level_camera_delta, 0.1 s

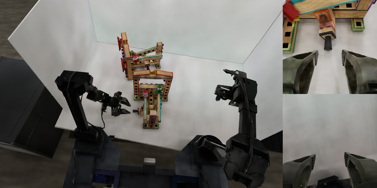R 417 741 387, 7 98 19, 92 1 -40, 55. L -68 925 429, 70 71 -3, -3 -1 -100, 41. Camera 996, 1 87 50, 100 -1 0

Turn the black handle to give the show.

R502503502499500500501 L504508492497500502499
